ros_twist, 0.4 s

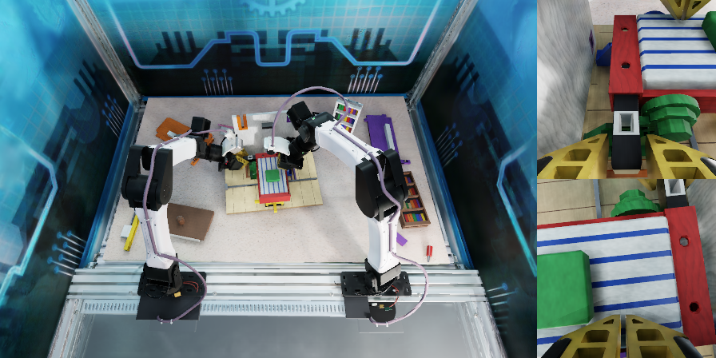R 364 -27 108, 0 51 -86, 100 0 0, 0. L 403 95 77, 6 -88 -47, -100 -8 2, 21. Camera -152 -7 942, 48 2 -88, 0 -100 -2

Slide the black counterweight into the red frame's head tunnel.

right_twist: {linear: {x: 0.000, y: 0.000, z: 0.000}, angular: {x: 0.00, y: 0.00, z: 0.00}}
right_gripper: {position: 0.000}
left_twist: {linear: {x: 0.001, y: 0.000, z: 0.001}, angular: {x: 0.00, y: 0.00, z: 0.00}}
left_gripper: {position: 0.031}
